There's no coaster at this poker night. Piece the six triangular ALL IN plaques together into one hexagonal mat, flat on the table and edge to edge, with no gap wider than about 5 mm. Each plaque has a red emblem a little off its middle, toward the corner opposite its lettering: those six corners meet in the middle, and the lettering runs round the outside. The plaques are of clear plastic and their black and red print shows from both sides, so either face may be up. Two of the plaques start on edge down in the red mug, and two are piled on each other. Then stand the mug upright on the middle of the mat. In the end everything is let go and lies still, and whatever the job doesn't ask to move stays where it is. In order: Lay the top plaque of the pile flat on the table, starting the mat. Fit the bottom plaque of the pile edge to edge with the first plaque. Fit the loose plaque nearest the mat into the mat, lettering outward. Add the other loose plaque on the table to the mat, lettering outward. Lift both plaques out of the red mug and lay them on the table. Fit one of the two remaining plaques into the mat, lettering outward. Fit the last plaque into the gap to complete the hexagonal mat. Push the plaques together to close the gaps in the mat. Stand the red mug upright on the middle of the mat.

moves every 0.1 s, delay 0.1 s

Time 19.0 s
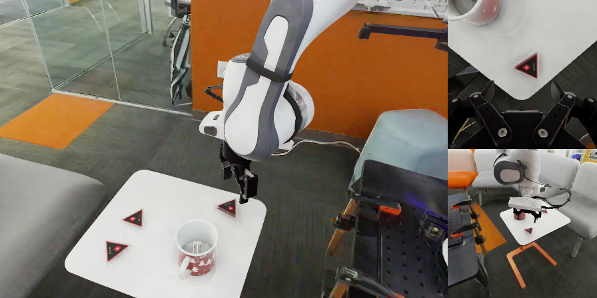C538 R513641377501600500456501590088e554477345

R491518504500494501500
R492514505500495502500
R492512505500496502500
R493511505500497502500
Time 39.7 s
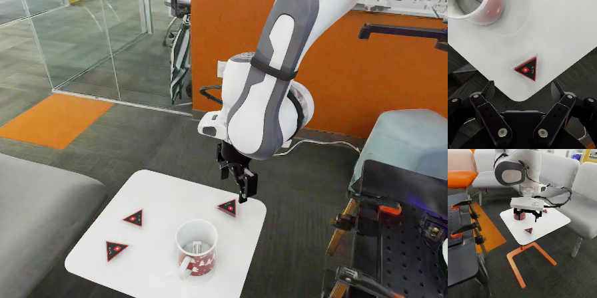C538 R512639377500600499452501588088e556476347

R499502500
R499503500
R499503500
R498502500
R499502500
R499502501
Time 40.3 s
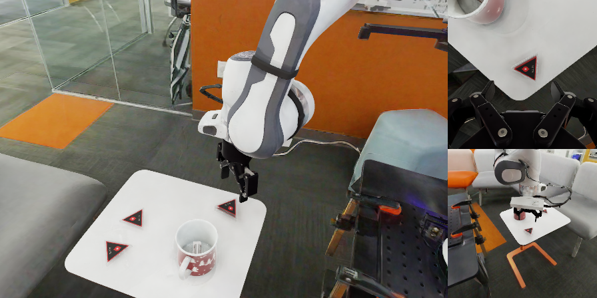C538 R512638377500600499452501587088e556475346

R499502501
R499502501
R499502501
R499502501
R499502501
R498502501
R498501501
R498501502
R497501502
R498501501
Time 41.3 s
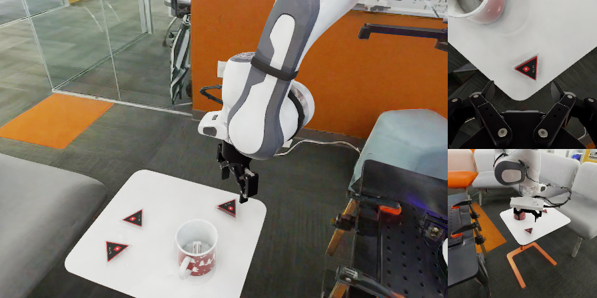C538 R512639377500600499452501587088e556476346

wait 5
R499502500
R499505500
R499507500
R500509500
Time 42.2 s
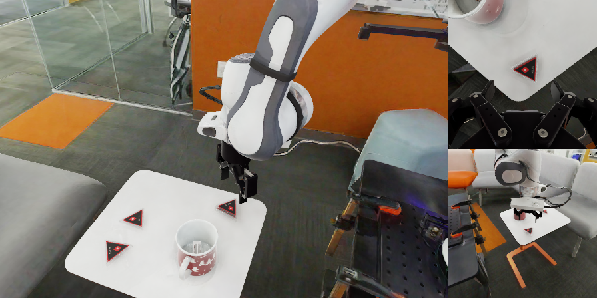C538 R512640377500600499452501587088e555477347

R500510500
R499510500
R499510501
R499510501
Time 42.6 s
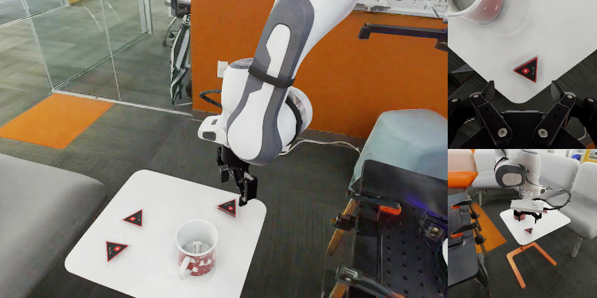C538 R512642377500600500452501587088e554479347

R499509501
R499509500
R499509500
R498509500
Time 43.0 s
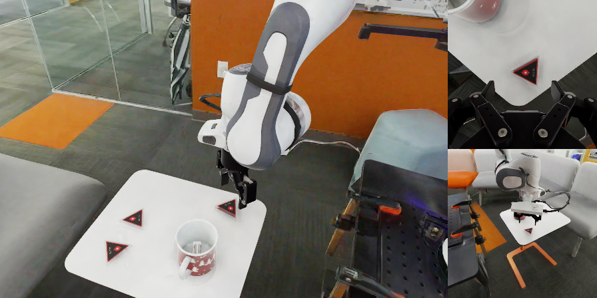C538 R512645377501600500452500587088e553481348

R498509500
R498510500
R498509500
R499509500
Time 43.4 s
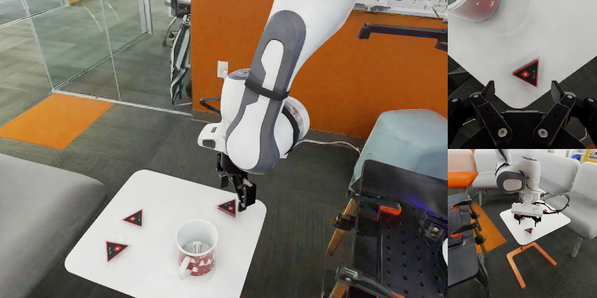C538 R512648377501600500452500587088e552483349

R499510500
R499509500
R498509500
R498510500
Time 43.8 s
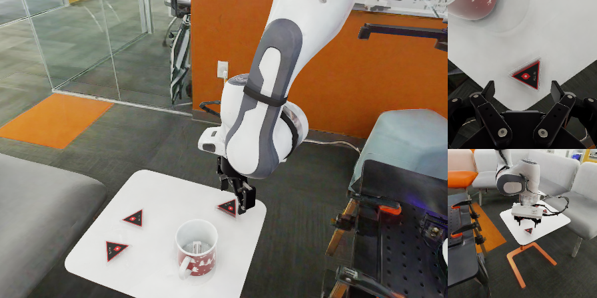C538 R512650377501600500451500587088e551485349

R498509500
R498509500
R498510500
R498509500
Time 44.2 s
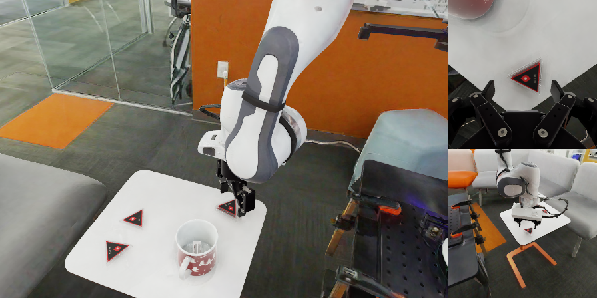C538 R512652377501600500451500587088e550487350

R498509500
R498510500
R498509500
R499509499
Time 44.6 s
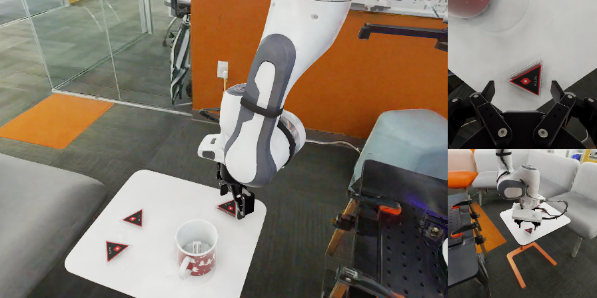C538 R512655378501600500451500587088e549490350

R499510499
R498509499
R498509500
R498509500
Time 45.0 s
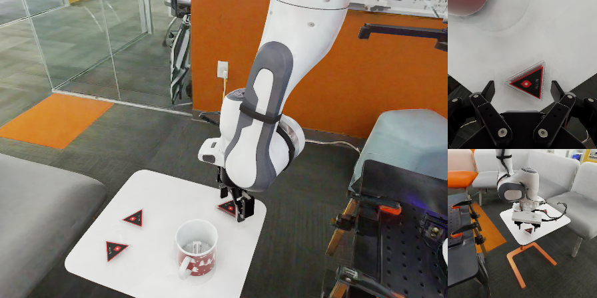C538 R512658377501600500451500587088e548492351

R498508500
R498507500
R498506500
R498505499
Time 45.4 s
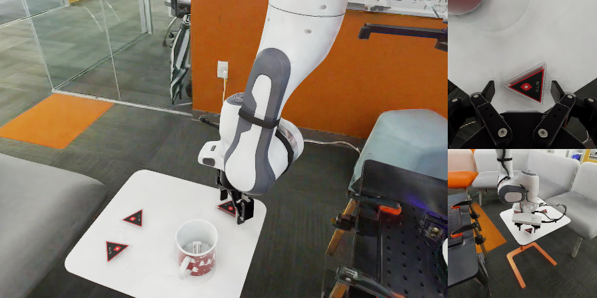C538 R512660378501600500451500587088e547494351

R498505499
R498505499
R498505499
R498505499
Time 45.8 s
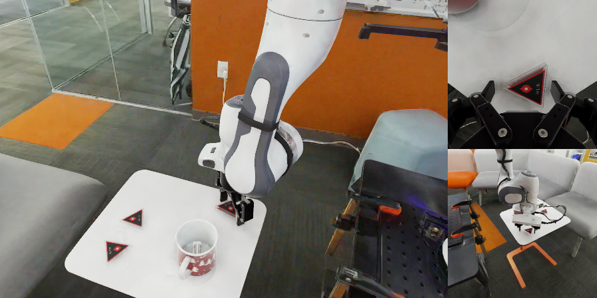C538 R512661378501600500451500587088e547495352

R498505499
R497505499
R497505499
R497506499
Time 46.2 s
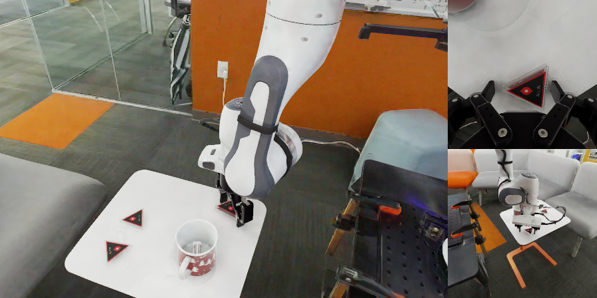C538 R512663378501600500451500587088e547496352

R498506499
R500500500500500500500
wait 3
R500494500e502495500
R499484500499501501500e506485500
R499478501e509480499
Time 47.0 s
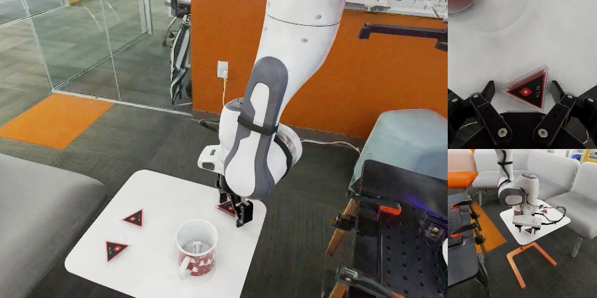C538 R512663378501600501451500587088e547497352

R500479500e508481499
R502482498
R506486496
R508489494
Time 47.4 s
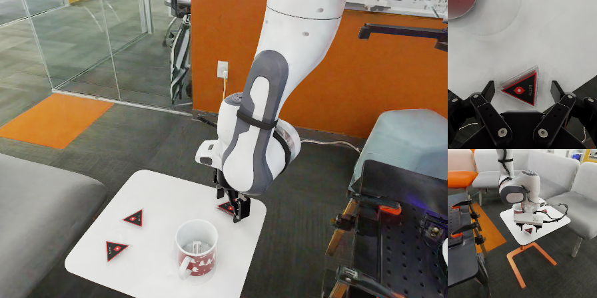C538 R510660379499600502451498587088e547495352

R508490494
R508491494
R506491495
R504493496
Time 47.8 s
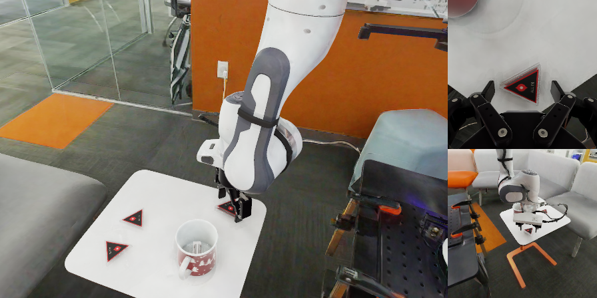C538 R511659379500600501452499588088e548494352

R501495497
R500498498
hold
R499502500
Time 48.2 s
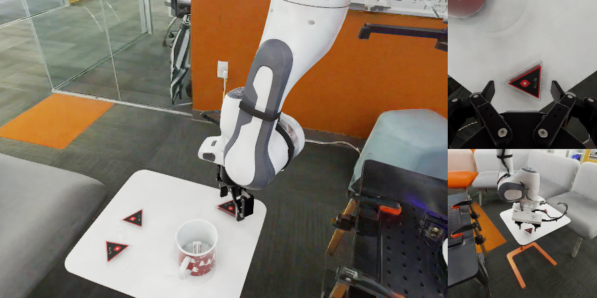C538 R512657378500600500452500588088e549491352

R499503501
R499503501
R499503501
R499503501
R499503501
R499503501
R499503501
R499503501
R499502501
R498502502
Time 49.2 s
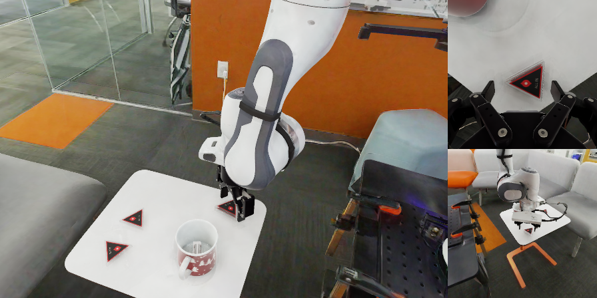C538 R512657377501600499452501588088e549491352

R498501502
R498501502
R498501502
hold
hold
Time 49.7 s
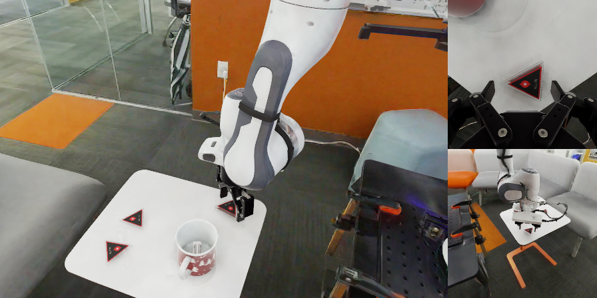C538 R512657378500600500452501588088e549492352

hold
R500500500500500500460
R500499500500500500460
R500499500500500500460
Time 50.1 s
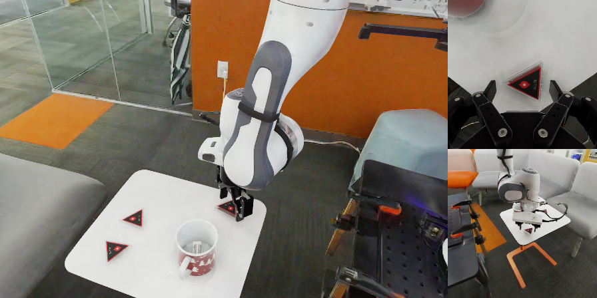C538 R512658378500600500452500588079e549492352

R500499500500500500460
R500499500500500500460
R500499500500500500460
R500499500500500500460
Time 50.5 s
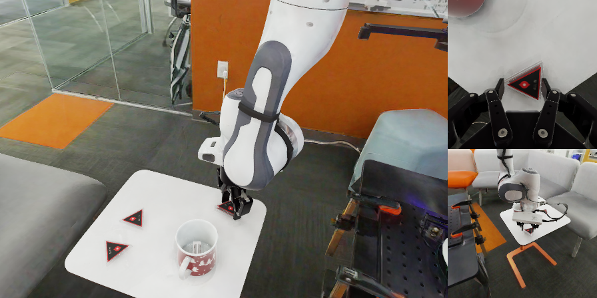C538 R512658378500600500452500588061e549492352

R500499500500500500460
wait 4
R495482502500503500490
R490465504500506500490
R479463508500513500490
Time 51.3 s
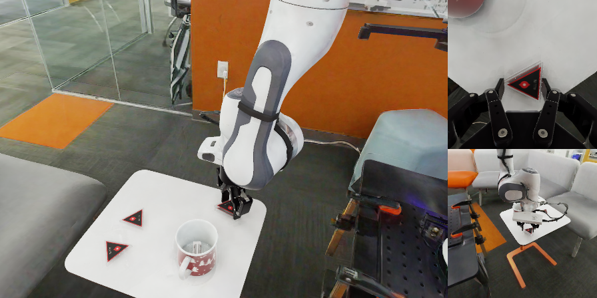C538 R511657379500600500452500588061e549491351

R470467509500520499490
R464478510500524498490
R461490511500526498490
R460497513500527498490
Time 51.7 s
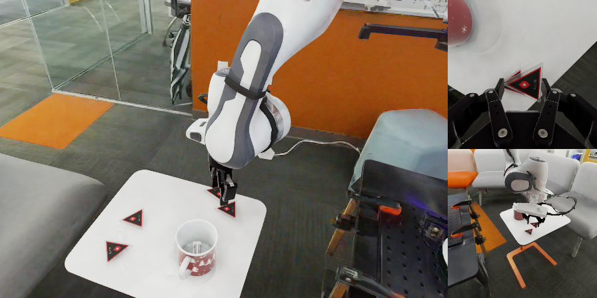C538 R502648382498600499468500595061e549487348

R460502515501528498490
R460506518501528497490
R459508519501528497490
R457508519501528498490
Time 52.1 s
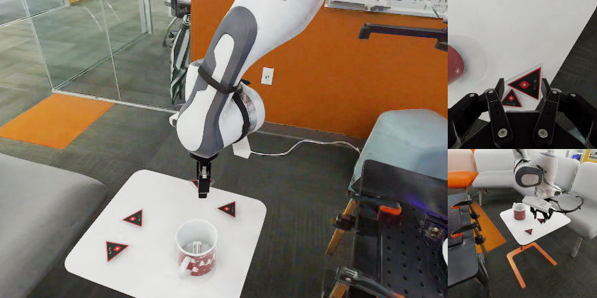C538 R490645386498600499494501600061e545489344

R456508519501528498490
R456508520501528498490
R456508520501528498490
R457513519501527498490
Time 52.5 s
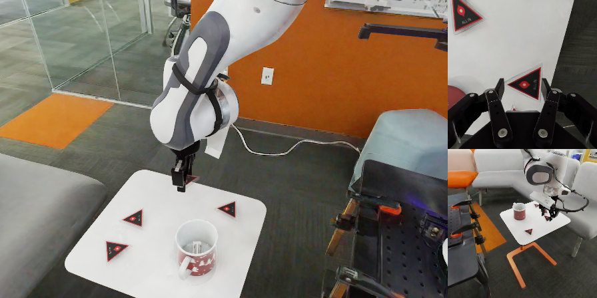C538 R478646391498600498521502598061e541496342

R460517517502524497490
R468519514502520497490
R478524510502513497490
R486525507502508498490
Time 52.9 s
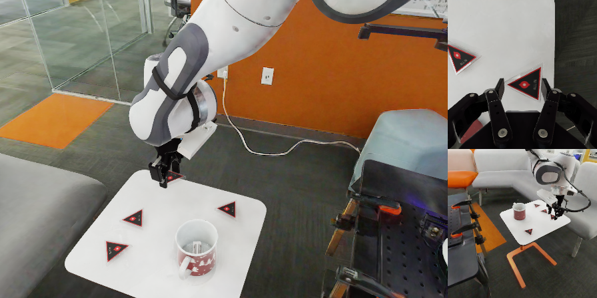C538 R467649395499600498543502590061e538506341

R493522505502505498490
R496520504502504498490
R497516504502504498490
R497513504501503498490
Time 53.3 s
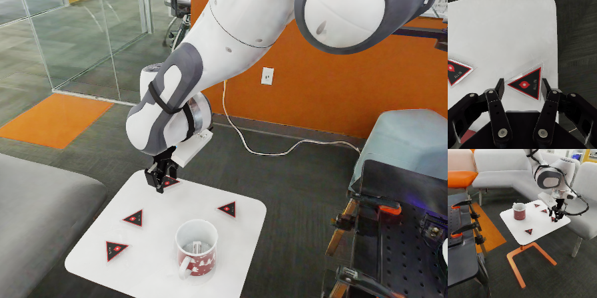C538 R466654395499600499545502589061e537512341

R497512503501503498490
R498512503501503498490
R499513503501503498490
R499512503501502498490
